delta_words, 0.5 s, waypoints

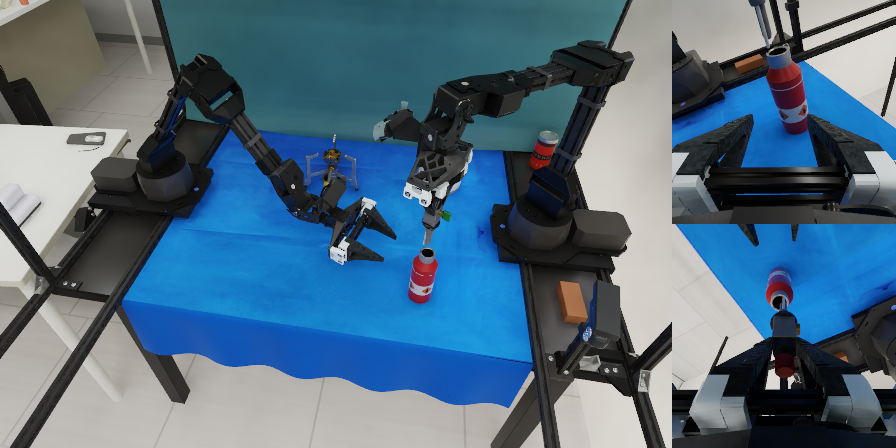R 174 533 592, 1 100 1, 63 -2 78, 24. L 99 688 635, 87 12 -48, -50 23 -84, 55. Camera 792, -1 70 71, 100 1 0

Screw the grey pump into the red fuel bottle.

R right 0 close 24 L right 22 down 1 near 18 tipnear 14 ccw 2 tipright 1 open 1
